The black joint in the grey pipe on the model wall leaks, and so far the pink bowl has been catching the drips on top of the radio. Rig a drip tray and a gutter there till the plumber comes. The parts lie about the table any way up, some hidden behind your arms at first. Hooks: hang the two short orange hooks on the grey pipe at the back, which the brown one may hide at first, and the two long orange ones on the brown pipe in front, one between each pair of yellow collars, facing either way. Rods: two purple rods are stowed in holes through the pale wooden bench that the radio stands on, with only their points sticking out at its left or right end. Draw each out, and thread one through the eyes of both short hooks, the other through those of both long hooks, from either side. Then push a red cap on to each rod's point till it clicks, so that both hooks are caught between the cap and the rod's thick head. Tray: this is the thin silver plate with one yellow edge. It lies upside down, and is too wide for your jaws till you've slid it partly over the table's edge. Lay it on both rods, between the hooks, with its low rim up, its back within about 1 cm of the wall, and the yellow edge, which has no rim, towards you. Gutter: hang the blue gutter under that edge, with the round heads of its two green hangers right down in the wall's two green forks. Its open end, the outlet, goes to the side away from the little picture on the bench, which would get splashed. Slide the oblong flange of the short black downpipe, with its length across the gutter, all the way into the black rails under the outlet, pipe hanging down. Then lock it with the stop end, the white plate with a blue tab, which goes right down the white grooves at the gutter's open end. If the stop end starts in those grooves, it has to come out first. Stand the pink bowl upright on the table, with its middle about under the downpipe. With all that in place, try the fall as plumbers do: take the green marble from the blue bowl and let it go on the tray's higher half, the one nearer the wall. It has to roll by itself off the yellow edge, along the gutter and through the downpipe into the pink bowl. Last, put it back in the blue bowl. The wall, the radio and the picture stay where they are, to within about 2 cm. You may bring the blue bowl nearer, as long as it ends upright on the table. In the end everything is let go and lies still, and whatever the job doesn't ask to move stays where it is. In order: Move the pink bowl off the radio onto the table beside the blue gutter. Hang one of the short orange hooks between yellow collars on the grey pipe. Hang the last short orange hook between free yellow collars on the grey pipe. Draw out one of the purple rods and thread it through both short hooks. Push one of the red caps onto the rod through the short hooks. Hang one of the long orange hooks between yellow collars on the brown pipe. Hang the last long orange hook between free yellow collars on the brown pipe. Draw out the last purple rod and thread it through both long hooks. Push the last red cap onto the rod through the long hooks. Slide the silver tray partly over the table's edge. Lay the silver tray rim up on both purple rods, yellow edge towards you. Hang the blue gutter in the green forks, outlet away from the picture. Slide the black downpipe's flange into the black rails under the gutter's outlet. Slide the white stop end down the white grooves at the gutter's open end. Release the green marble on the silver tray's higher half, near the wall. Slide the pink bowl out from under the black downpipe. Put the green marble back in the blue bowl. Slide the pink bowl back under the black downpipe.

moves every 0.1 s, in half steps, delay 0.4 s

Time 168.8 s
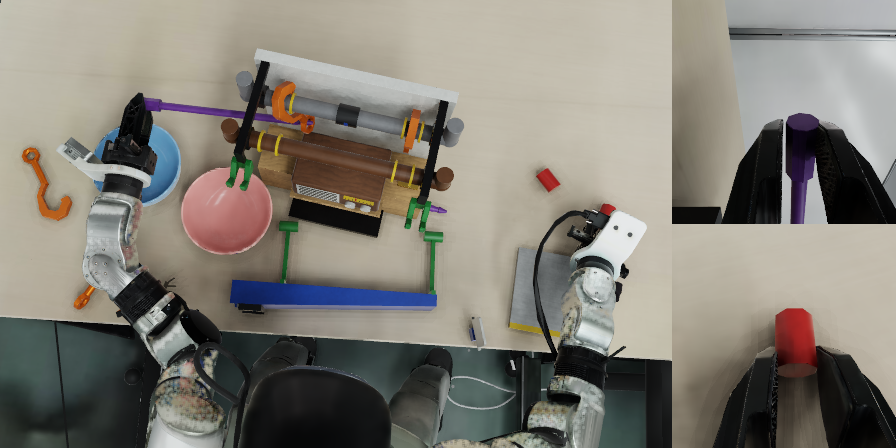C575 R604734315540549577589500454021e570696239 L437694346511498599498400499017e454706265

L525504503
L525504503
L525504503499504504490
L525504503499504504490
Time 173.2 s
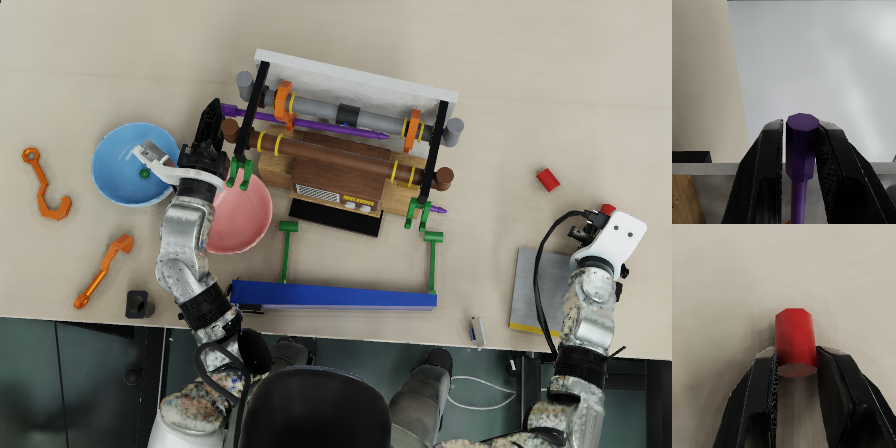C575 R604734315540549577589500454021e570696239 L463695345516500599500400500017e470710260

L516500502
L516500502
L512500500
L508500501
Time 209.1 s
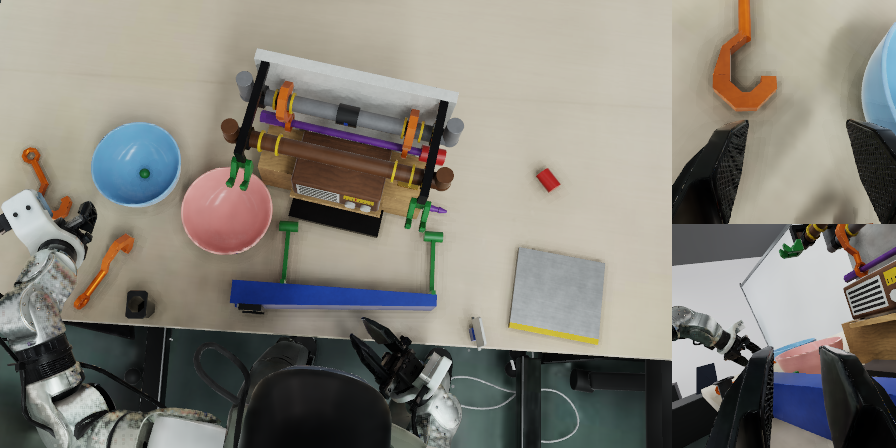C575 R509713271437453562554531579025e531710204 L404725315478569569587482545056e425695242

L467496497494492515500
L465496495494492517500
L471492496498492512500
L475488495499494508500
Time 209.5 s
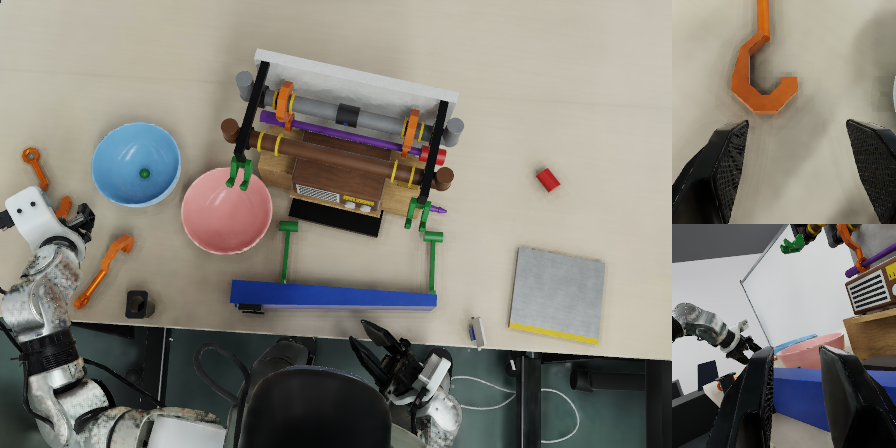C575 R508713270436454562553531579025e533710204 L402727315472571564588492547056e426695244

L479484497503494504500
L479486497503494504500
L481486497503494504500
L482486499503494504500
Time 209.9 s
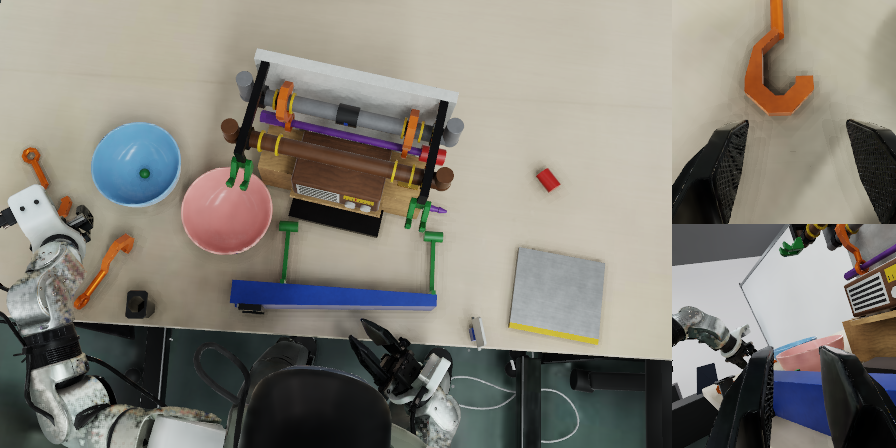C575 R508713270437454562554531578025e533710204 L400729314467572561587499549056e426694245

L484486498
L490492497
L496496499
hold
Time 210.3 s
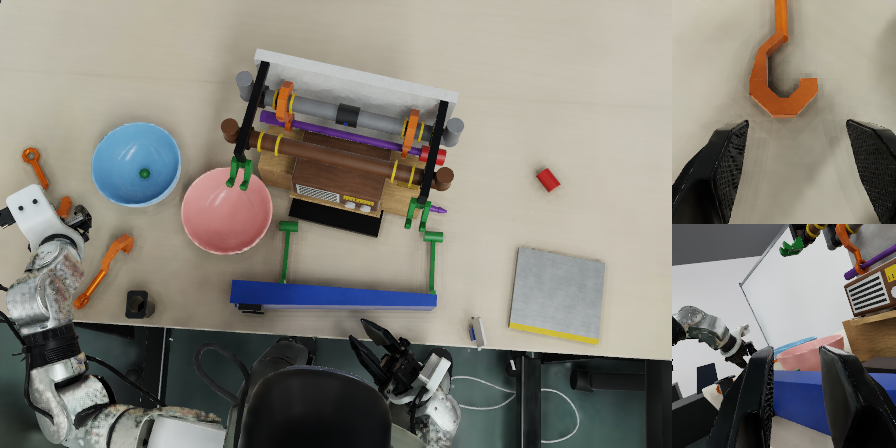C575 R508713270437454562554531578025e533710204 L399728314465571561587500550056e425694245

hold
hold
hold
L493512509
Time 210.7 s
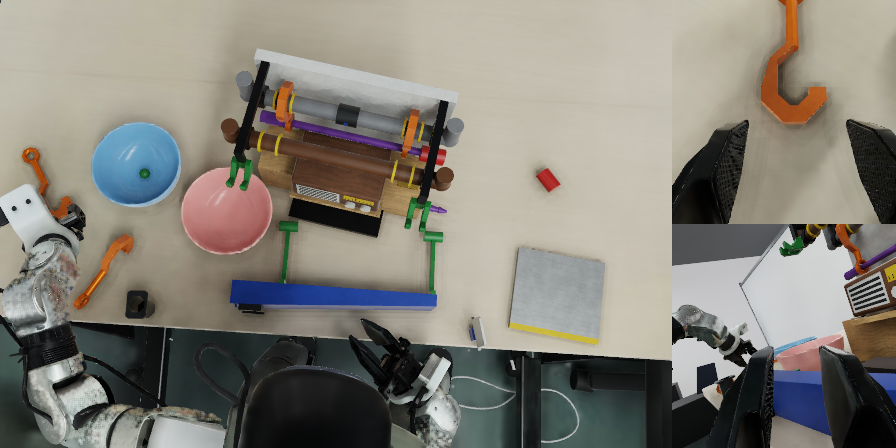C575 R508713270437454562554531578025e534710204 L398727314464570561586500551056e425694245

L490520518
L488522518
L490520516
L492518513
L492516513
L493512511
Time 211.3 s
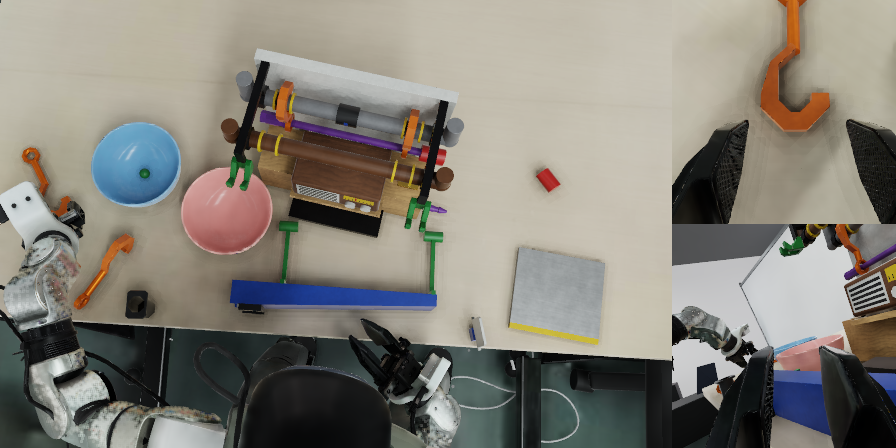C575 R508713270437454562554531578025e534710204 L396729316464570561586500551056e426694247

L493510511
L493510511
L494512513
L497508508
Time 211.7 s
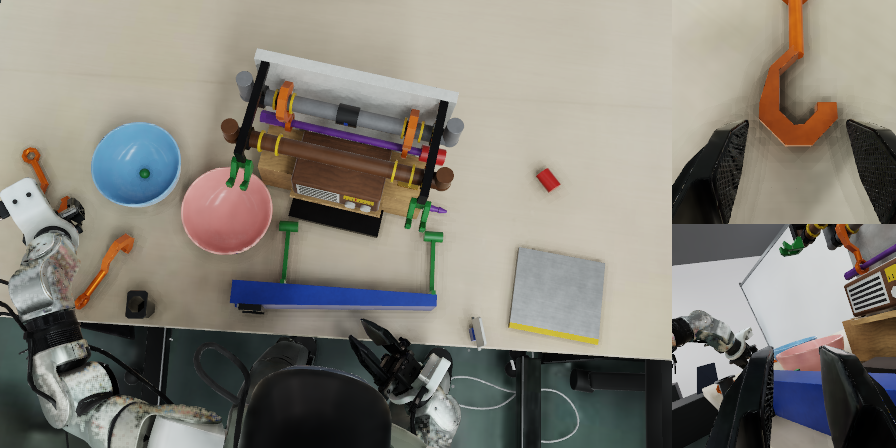C575 R508713270437454562554531578025e534710204 L395732318464571561586500552056e426693250

L499504504
hold
L500502502500502500478
L500502502500502500478
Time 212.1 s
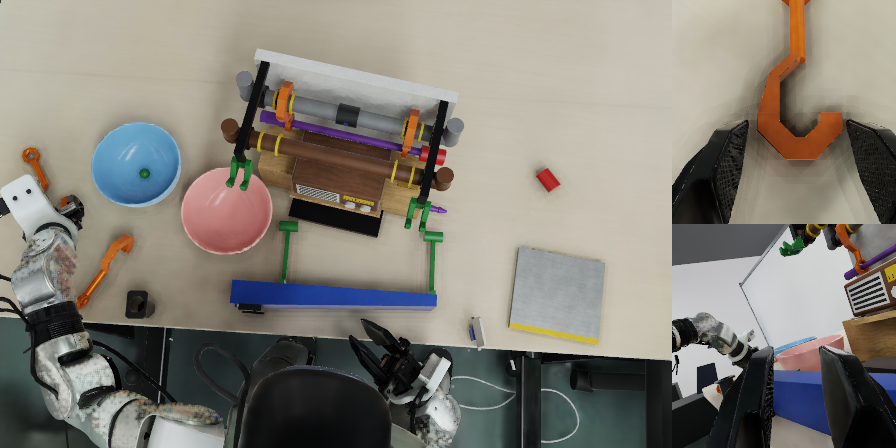C575 R508713270437454562554531578025e534710204 L394734320463571561586500552056e427693251

L502502502500502500488
L502500502500500500488
L502500502500500500488
hold
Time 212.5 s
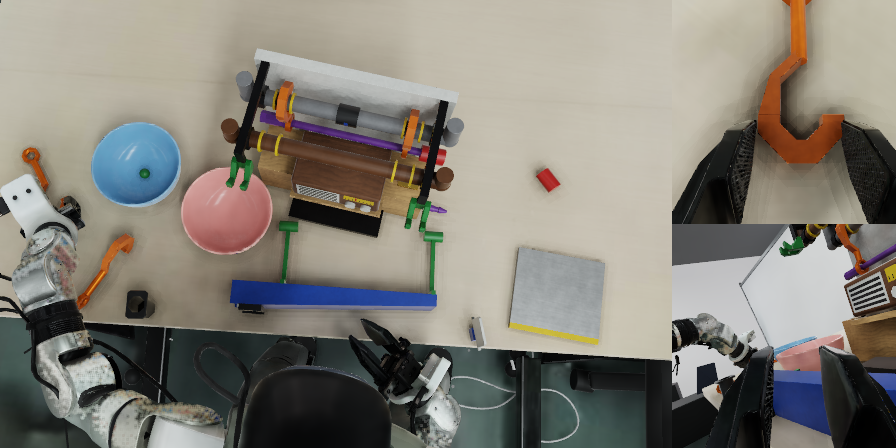C575 R508713270437454562554531578025e534710204 L394734320464570561586500551046e427693252

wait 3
L502478500
L500456500
L501438508505504503490
L501434518507506509490
L507430535513514518490
L509428549518518528490
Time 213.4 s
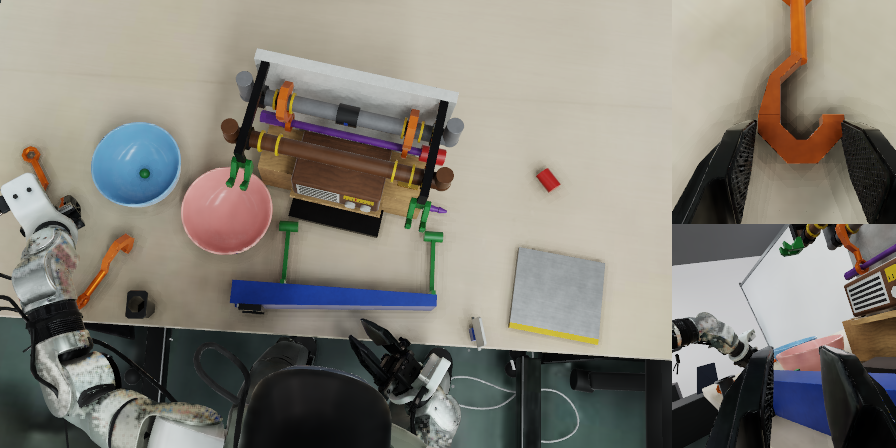C575 R508713270437454562554531578025e534710204 L394731320464571561586501551046e427692252

L514426557521524533490
L518424558521526535490
L524422553520526538490
L529422550520528538490
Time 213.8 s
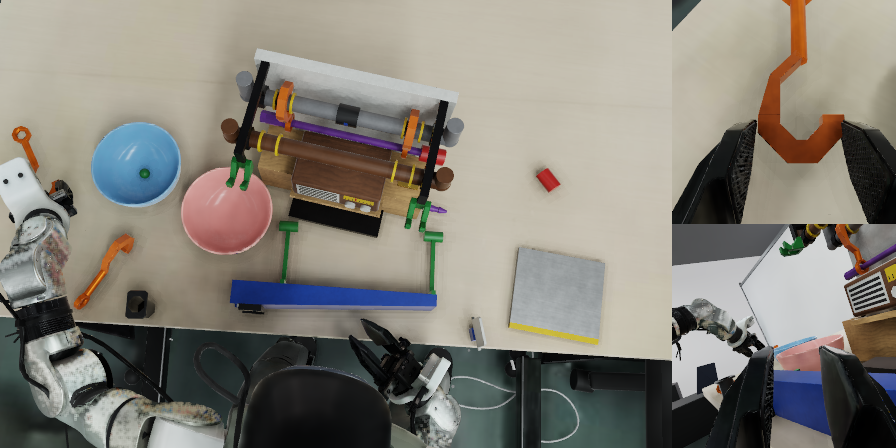C575 R508713270437454562554531578025e534710204 L395720325462563567589505545046e425689253

L535424546520528538490
L538424543519528536490
L544424538517528536490
L546424536517528536490
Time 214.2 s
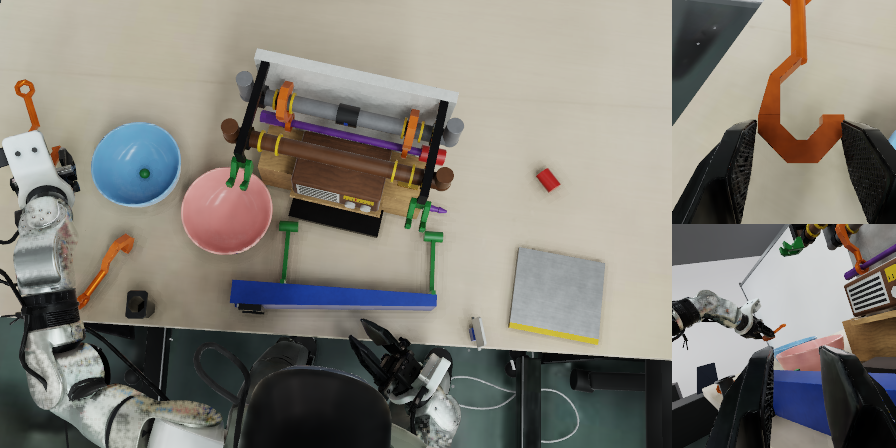C575 R508713270437454562554531578025e534710204 L400708335463547580593520531046e425687255

L549426531515528536490
L553428529515528536490
L556428524516528538490
L558430522517528536490
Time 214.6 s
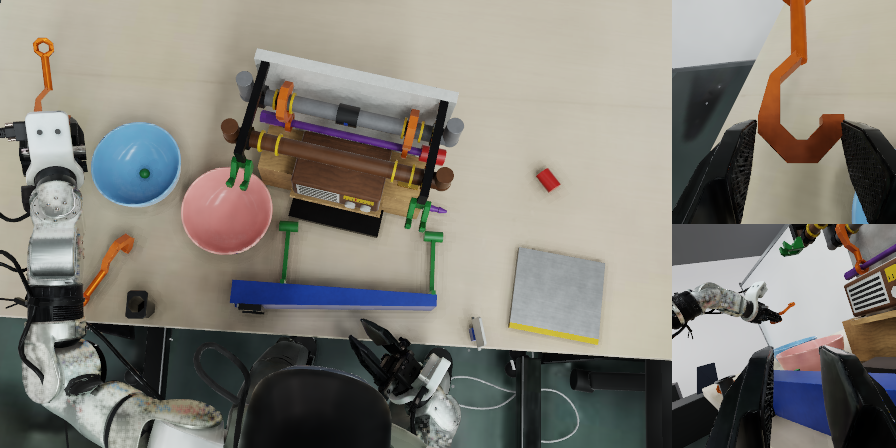C575 R508713270437454562554531578025e534710204 L408696342470532590592536517046e425684256

L559430518517528536490
L561428514517528536490
L562430509518528538490
L564430507519528536490
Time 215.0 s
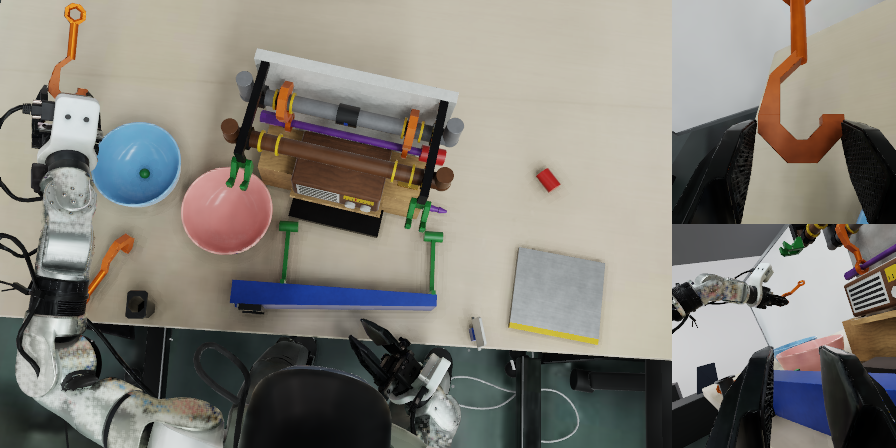C575 R508713270437454562554531578025e534710204 L418685347482519596584554505046e424681257

L565430505521528535490
L567428503521528533490
L570430498521526533490
L570432494521526533490
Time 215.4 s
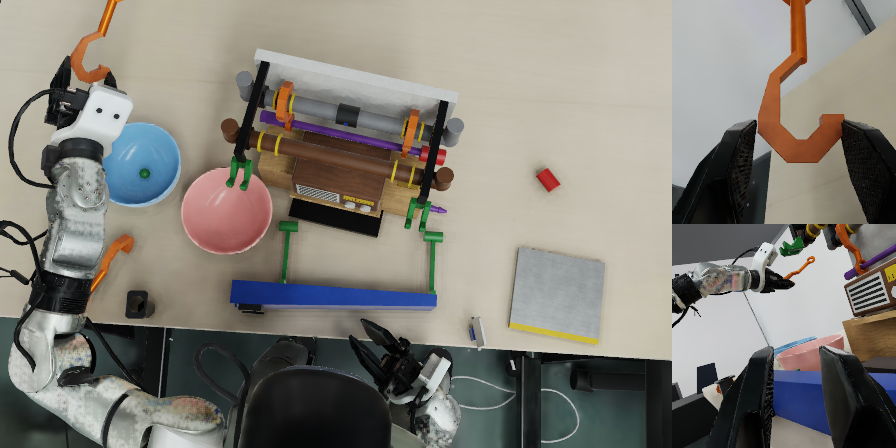C575 R508713270437454562554531578025e534710204 L429674349497508600571570497046e424678258

L573436490523526533490
L573438488523528533490
L574442483522528529490
L570446482522526527490
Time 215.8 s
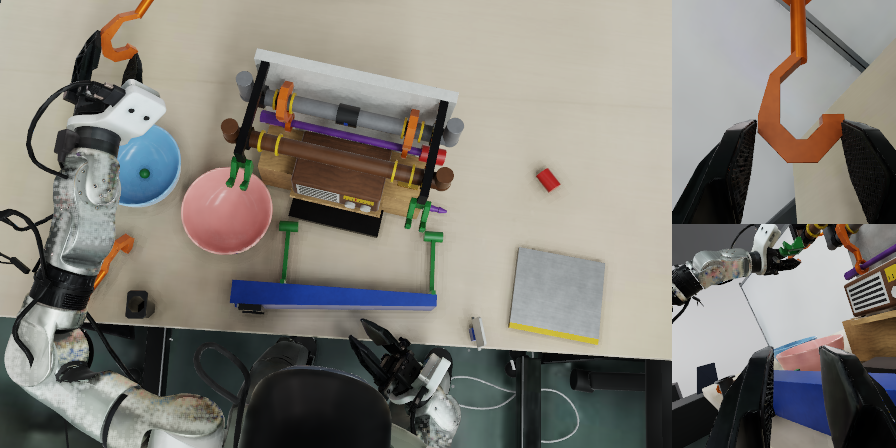C575 R508713270437454562554531578025e534710204 L443662349514497599555583495046e425675260

L550460485517518520490
L550464483517518520490
L560466479517522520490
L552468480514518516490
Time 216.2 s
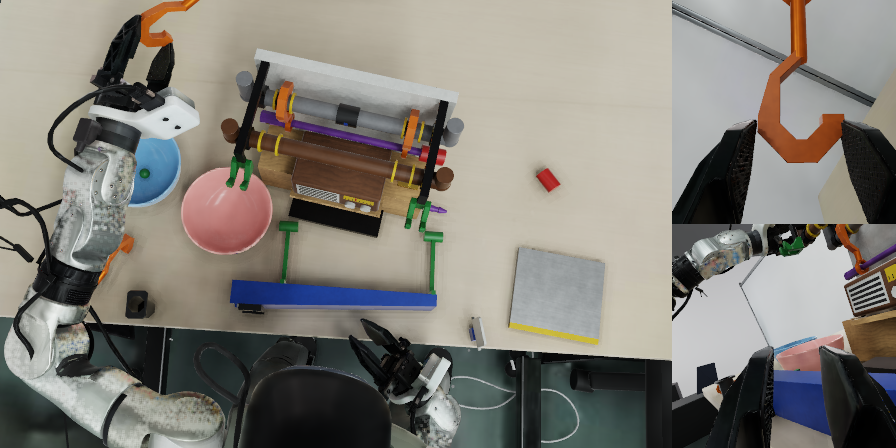C575 R508713270437454562554531578025e534710204 L456653347533489594538592497046e426673262

L553472478515520518490
L559472473517522520490
L551474476516520516490
L553478474514520516490
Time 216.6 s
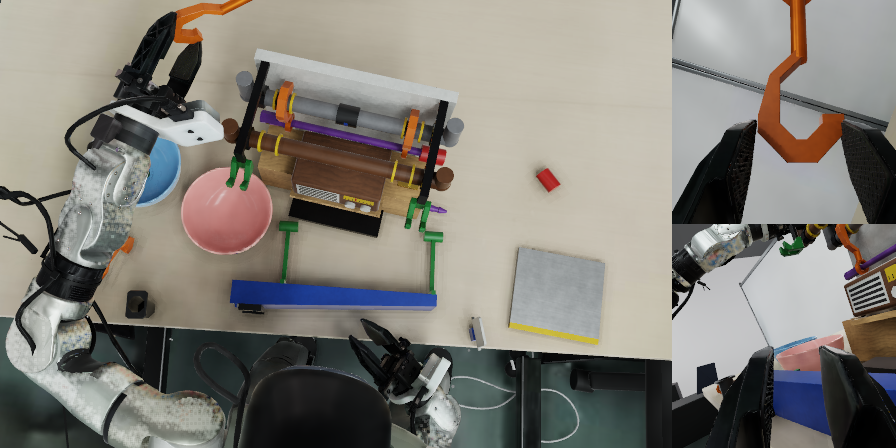C575 R508713270437454562554531578025e534710204 L467648343546486588527596502046e427671264

L560480469515522520490
L551480473514518516490
L550488469514520516490
L557490463515522520490
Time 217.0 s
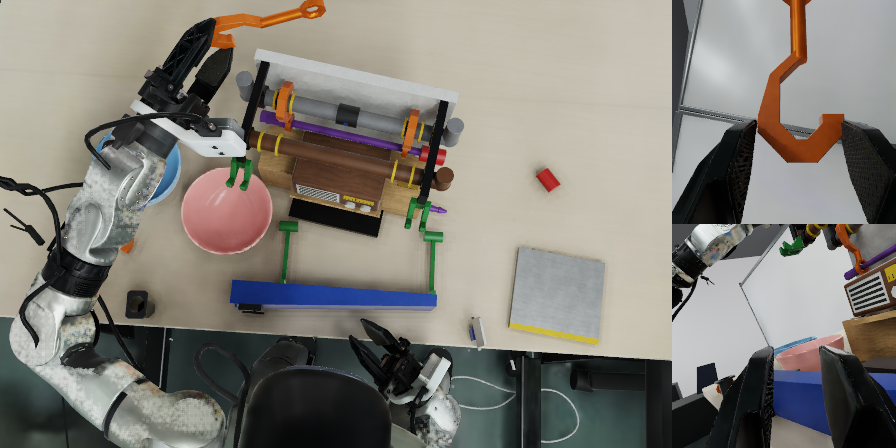C575 R508713270437454562554531578025e534710204 L476645339558485580517598507046e428671266

L548488469514520516490
L550492467515520518490
L553496462515522520490
L542494470512518514490
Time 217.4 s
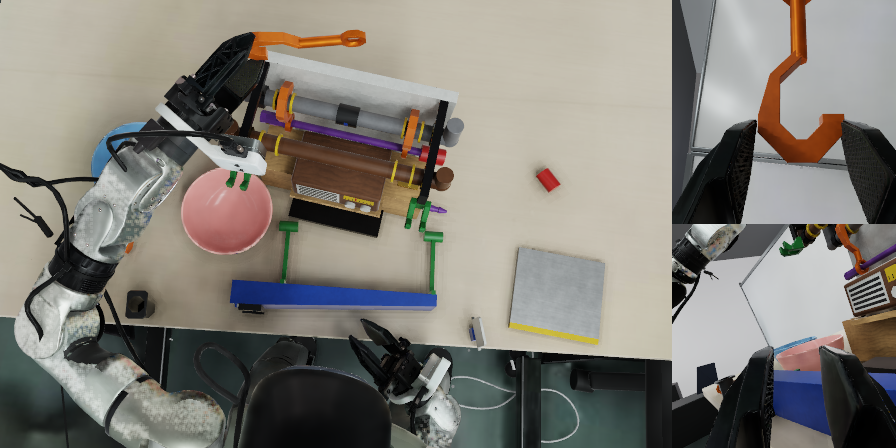C575 R508713270437454562554531578025e534710204 L487643333570486570506599513046e429670267

L546500465512520516490
L551504458515522520490
L540500466514518516490
L539506464513520518490
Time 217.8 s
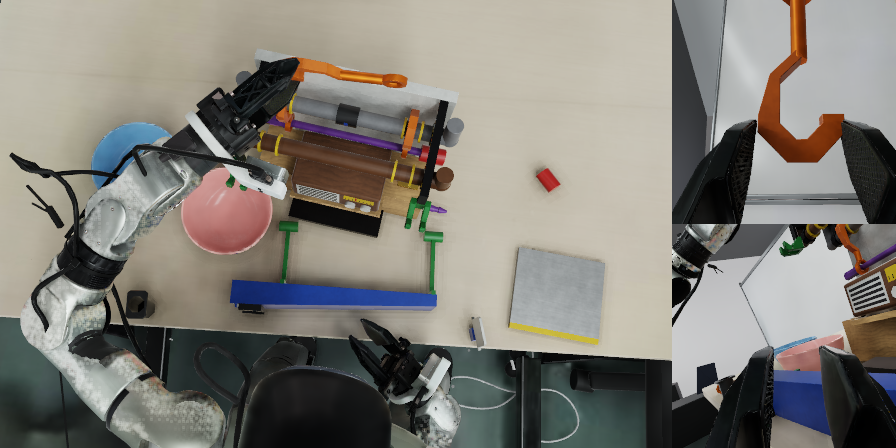C575 R508713270437454562554531578025e534710204 L496643326580490559496598521046e431669270

L546510457515522522490
L536506467512518516490
L533512465513518518490
L540516456515522522490
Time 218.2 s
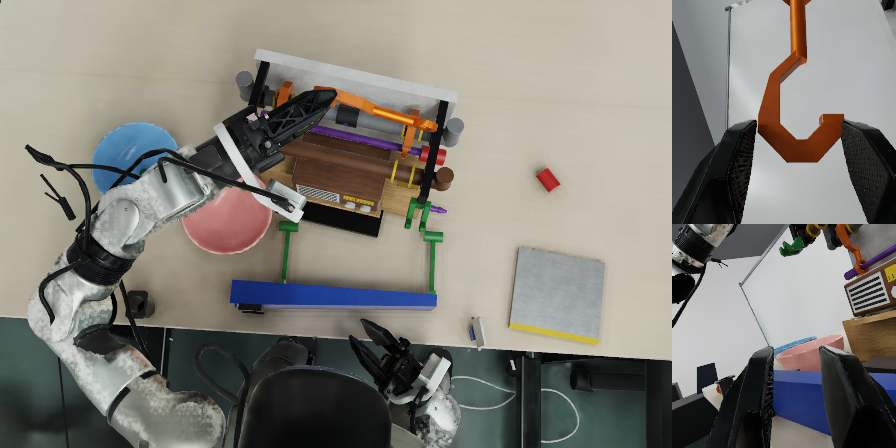C575 R508713270437454562554531578025e534710204 L504645319588496548488595529046e433668272

L545524447518526526490
L543532445518528530490
L538536444518528530490
L536538444518528530490
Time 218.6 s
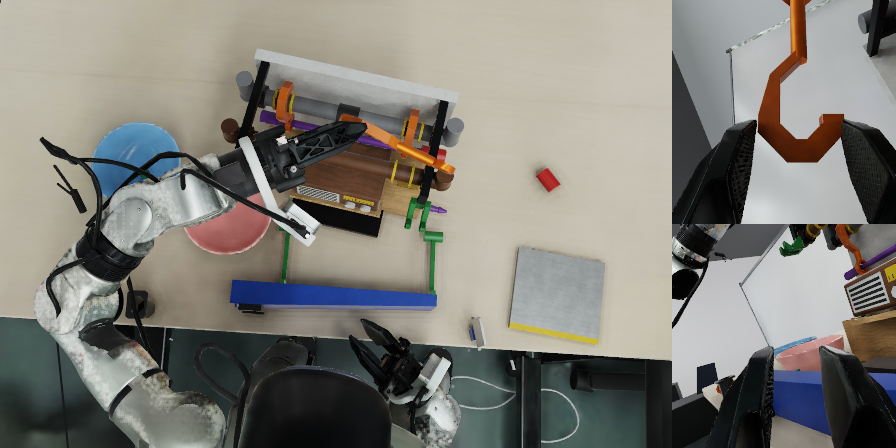C575 R508713270437454562554531578025e534710204 L512648312593505535480590539046e435667274

L527540450518526530490
L521540452518524530490
L516542455518524530490e520500513
L514542458518524528490e522500515
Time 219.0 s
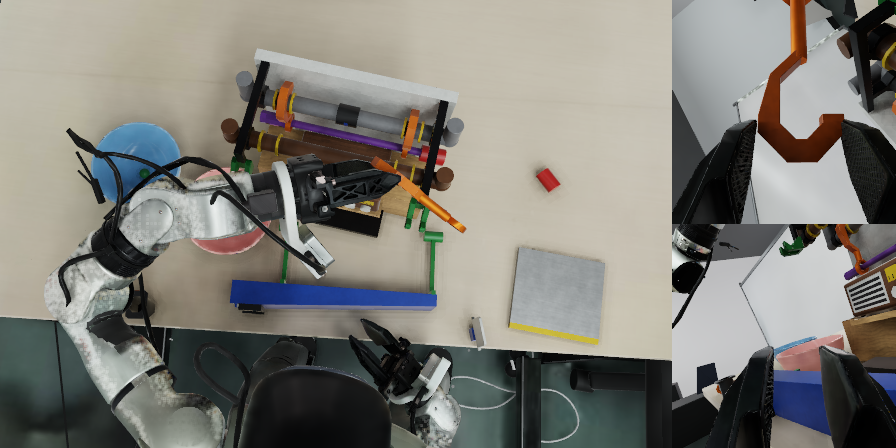C575 R508713270437454562554531578025e534710204 L519655301596520520472580553046e438666276

L510540460518524528490
L509536462520522527490
L503544465518522530490
L496546470516522530490
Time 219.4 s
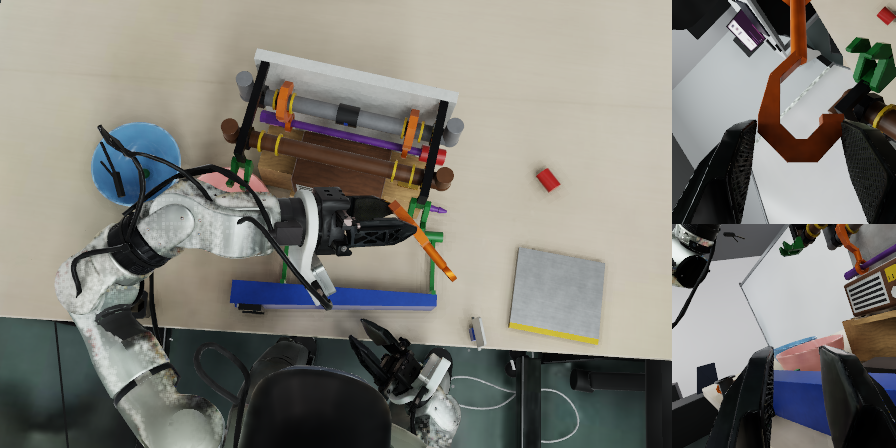C575 R508713270437454562554531578025e534710204 L522665292592538507467568566046e441665278

L490546473516522530490
L490544473516522530490
L490546475518520530490
L490546473518520530490
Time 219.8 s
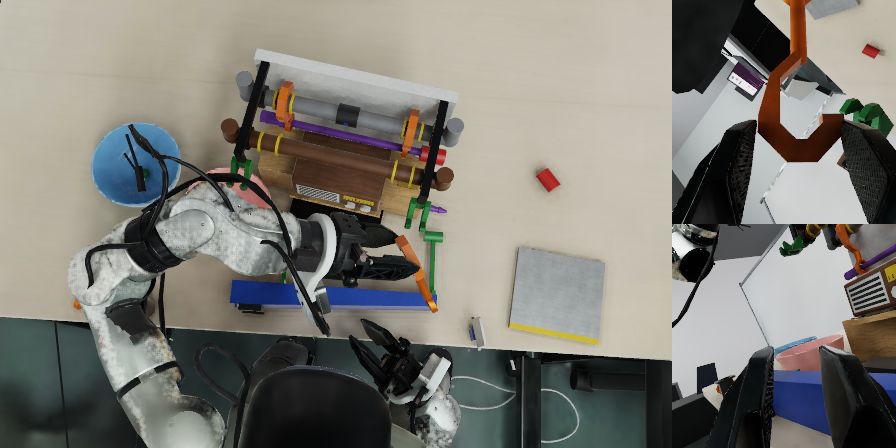C575 R508713270437454562554531578025e534710204 L522673285585553500467553578046e444663280

L483544480518520530490
L476540487518520530490
L471540494519520532490
L471536494516518530490
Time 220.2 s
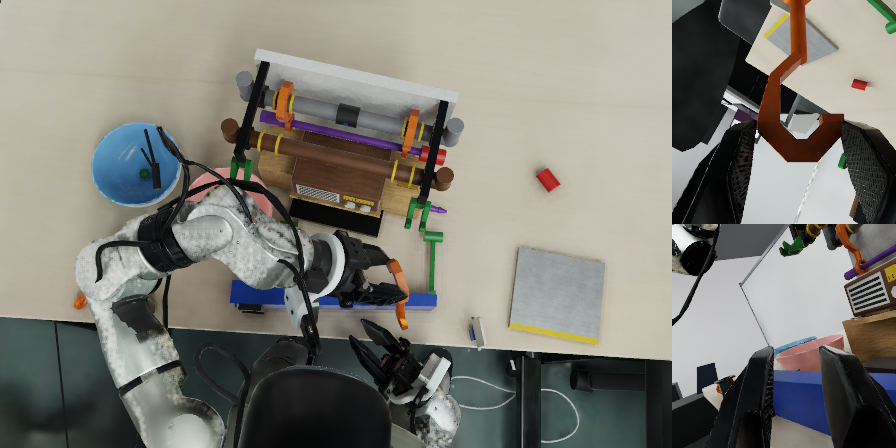C575 R508713270437454562554531578025e534710204 L520682280572569496469538587046e447661281

L479524497511512521490
L484520498510510517490
L488516498510510515490
L490514499510510515490
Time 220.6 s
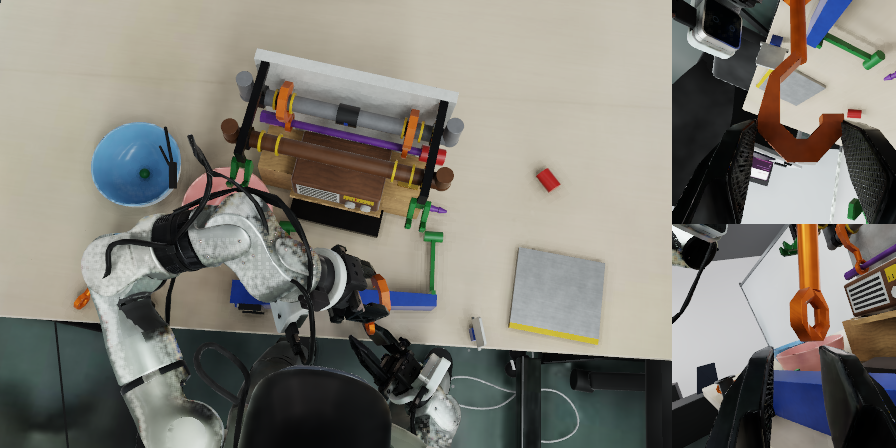C575 R508714270437454562554531578025e534710204 L515689277557582495475523594046e449659281

L490512499508508511490
L494508501505506509490
L494508501505504507490
L494508503507504509490
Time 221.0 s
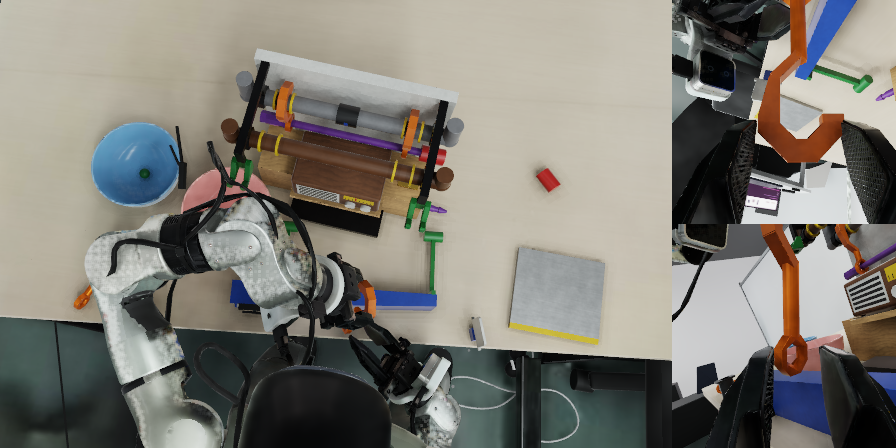C575 R508714270437454562554531578025e534710204 L511693276548588497480515597046e450658282

L494508501507506509490
L498504502505504505490
hold
L505496503e502490498
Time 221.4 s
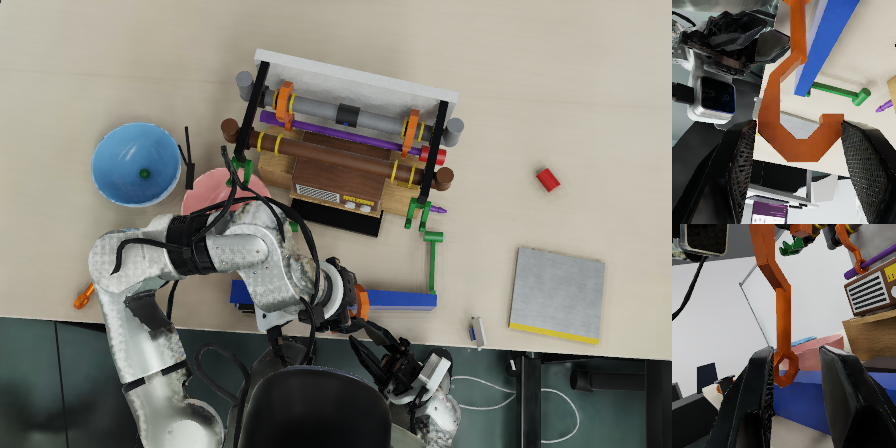C575 R508714270436454562554531578025e534710204 L509696276542591498483510598046e451657282

L504496501e502490498
L506496501
L506498501
L504498501
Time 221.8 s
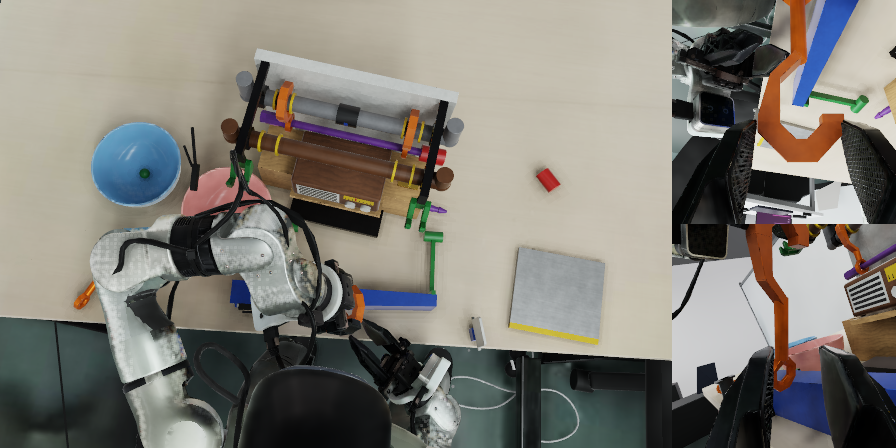C575 R508713270436454562554531578025e534710204 L508697276539592499485508599046e452657282

L502498502
hold
hold
hold
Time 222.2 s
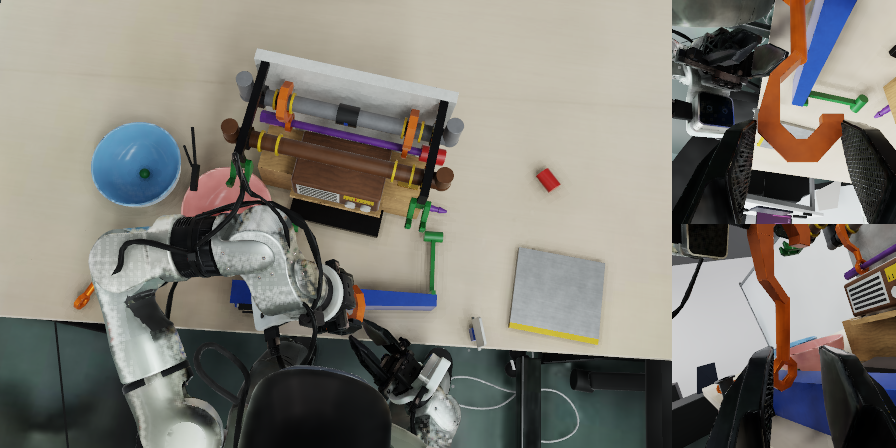C575 R508713270436454562554531578025e534710204 L508697276540592499484508598046e452656282

R487492508
R476486514
R475488512
R475490510
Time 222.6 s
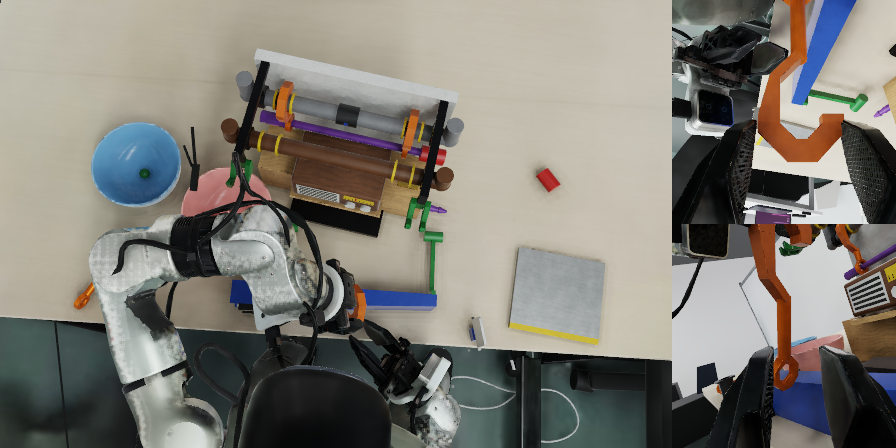C575 R508713270436454562554531578025e533710204 L508697276540592499484508598046e452656282

R477492511
R479490511
R481492509
R483492508
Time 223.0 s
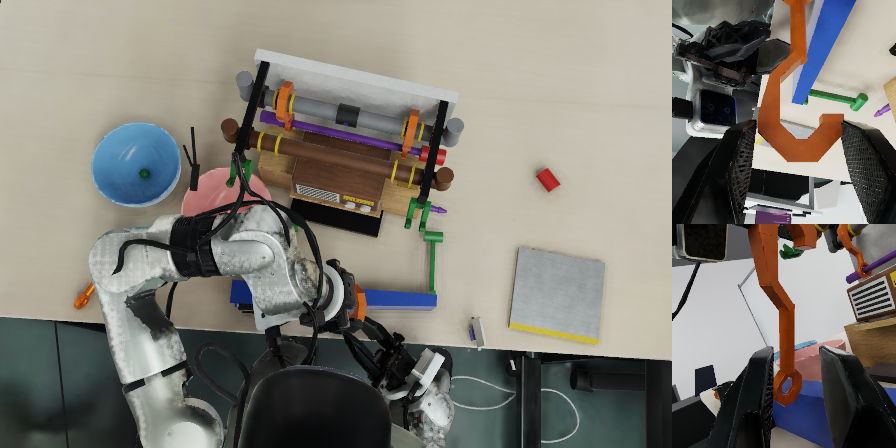C575 R506711272437453562554531578025e532710204 L508697276540592499484508598046e452656282

R483492510
R483492510
R487494506
R492498503
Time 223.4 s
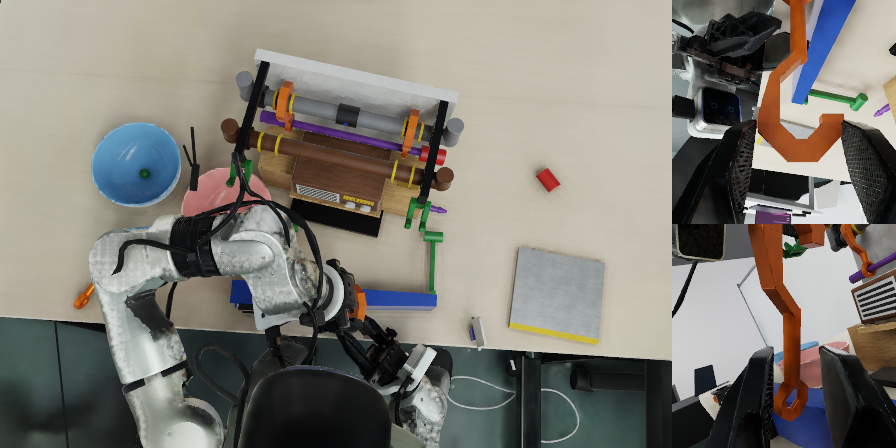C575 R503710274437454563554532578025e531710205 L508697276540592499484508598046e452656282

R494500501
R496500501502500500476
R496500501500500500476
R496500501500500500489
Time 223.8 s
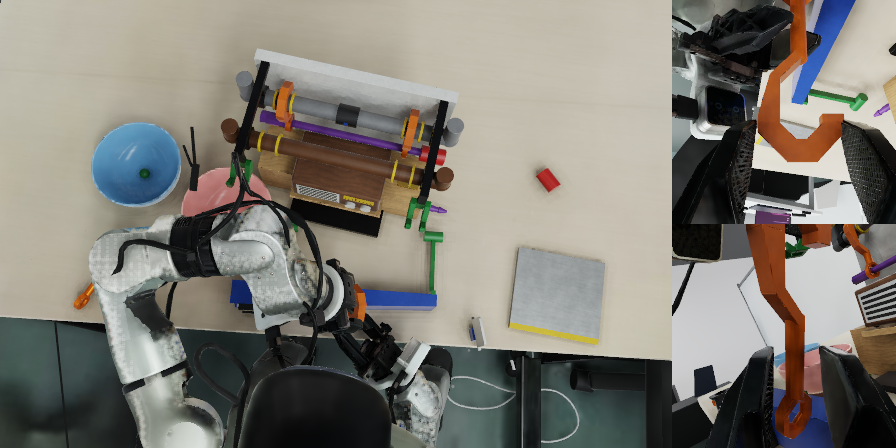C575 R501709275437454562554532578025e531710205 L508697276540592499484508598046e452656282

R496500501500500500492
R496500501500500500492
R498500500500500500492
hold
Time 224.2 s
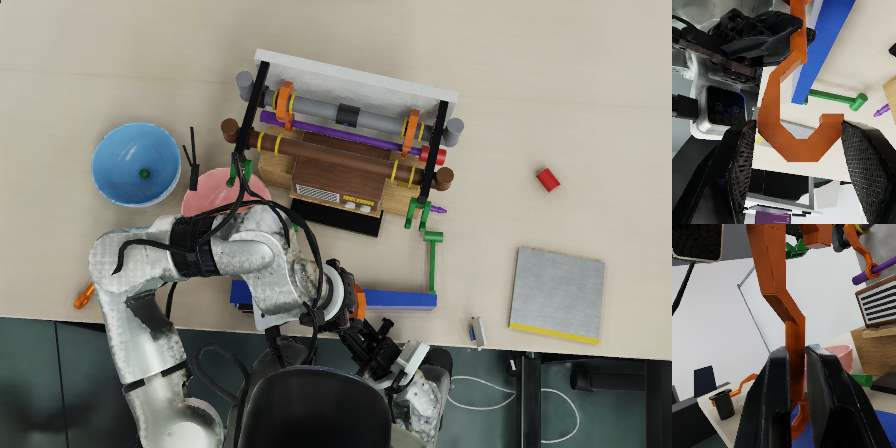C575 R501709275437453562554531578010e530711206 L508697276540592499484508598046e452656282

hold
hold
hold
L502500500500500500515
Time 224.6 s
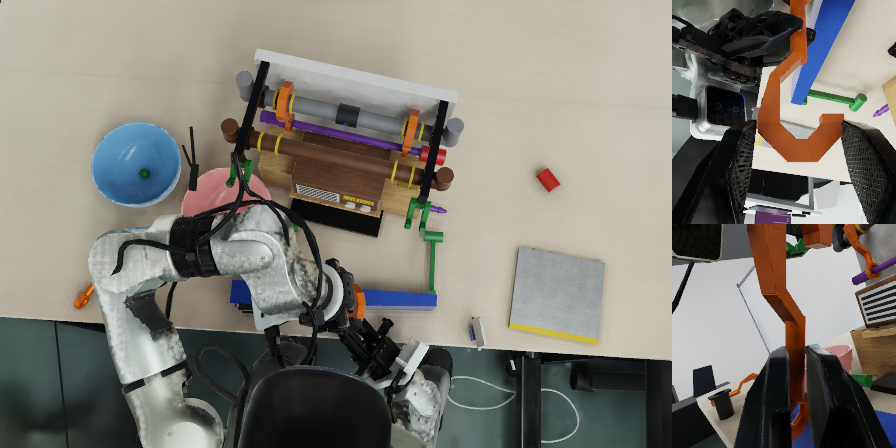C575 R501709276437454563555531578010e530711206 L508697276540592499484508598046e452656282

L502500500500500500515
L500500500500502502511
hold
hold
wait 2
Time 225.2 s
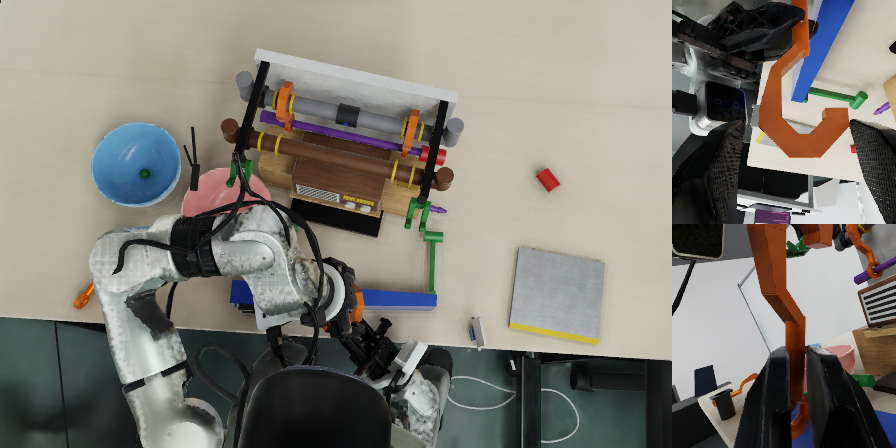C575 R501709275437454562554531578010e530711206 L509696276541591500484508598060e452656282

L490482499
L482464499
L477458497
L481460493
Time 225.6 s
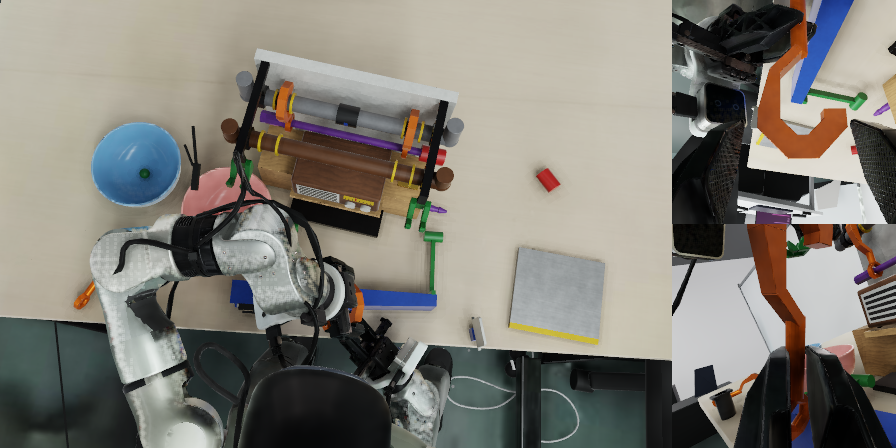C575 R501709275437454562554531578010e530711206 L509696276540592499484507598060e452655281

L489476493
L495490495
L497500496
hold
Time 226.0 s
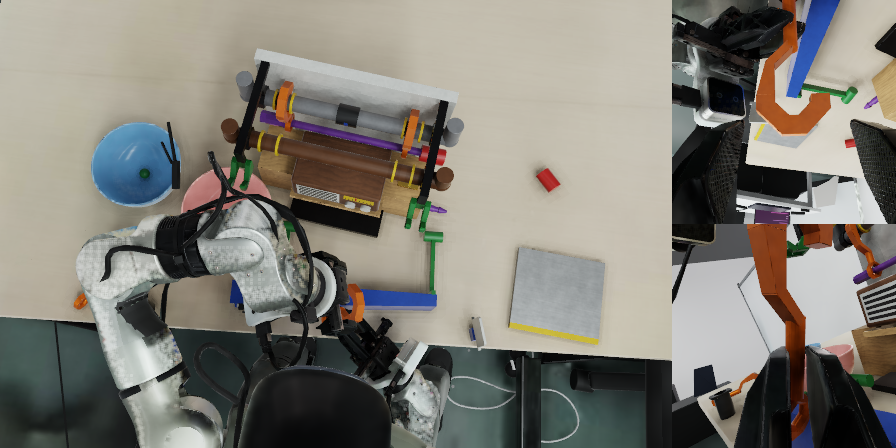C575 R501709275437454562554531578010e530711206 L505690277539592501484505599060e450651280

hold
hold
R505476507 L490502501495492497500
R510452515 L483506507493484495500
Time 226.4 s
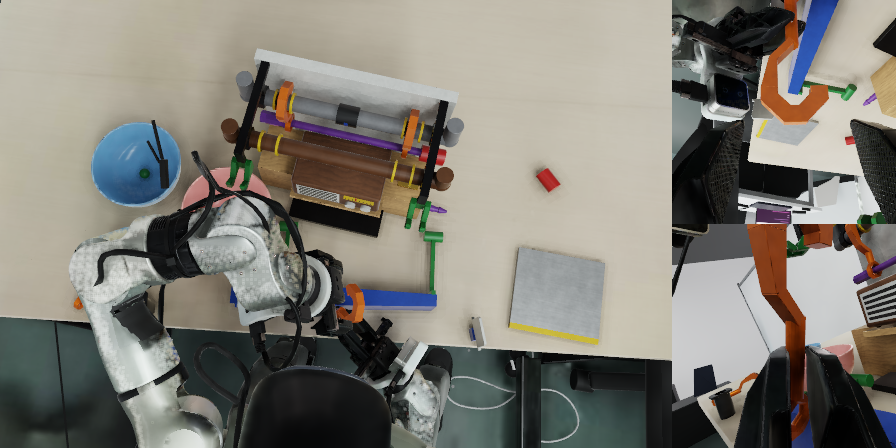C575 R501709275437454562554531578010e530711206 L505689277539592501485506599060e449650279

R516428524 L479508509491476493500
R516422528 L479512509489474493500
R516428528 L479512509489474495500
R525434537501510492492 L475514508487470494500
R533440546503522481492 L473514508485466494500
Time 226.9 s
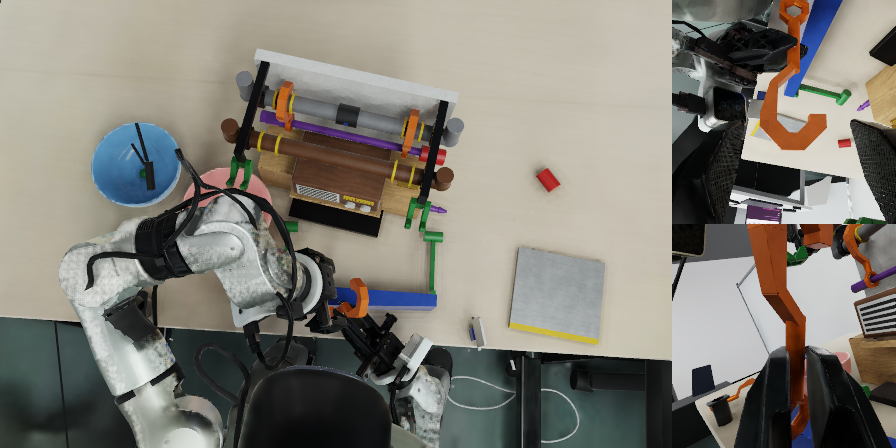C575 R503703278437454562555530578010e533711206 L502689278542591500476511597060e445651277

R525458535504518483492 L480512505487476496500
R525464537503522479492 L482510503487476496464
R531464544503526475492 L477512505483470494464
R538464551506530471492 L471512506479462493477
